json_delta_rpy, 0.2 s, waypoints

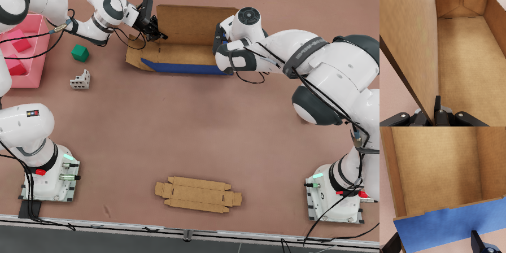R 497 -140 73, 25 1 -97, 96 -8 25, 89. L 603 160 50, 1 -76 -65, -100 2 -3, 4. Camera -302 3 1166, 39 1 -92, 7 -100 2

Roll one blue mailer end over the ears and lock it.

{"right": {"position": {"x": 0.8, "y": 9.6, "z": -6.9}, "rotation": {"roll": -1.6, "pitch": 2.8, "yaw": 4.2}}, "left": {"position": {"x": -8.1, "y": -6.6, "z": -5.1}, "rotation": {"roll": -0.5, "pitch": 0.6, "yaw": -1.5}, "grip": 0.00}}
